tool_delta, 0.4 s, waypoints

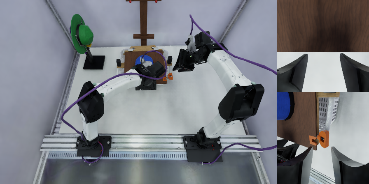R 201 651 494, -46 79 41, 88 47 6, 36. L 13 722 415, -4 86 51, 100 3 3, 63. Camera 842, -3 88 47, 100 4 0

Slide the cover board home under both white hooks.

R500500500500500500499 L507501498498502499501
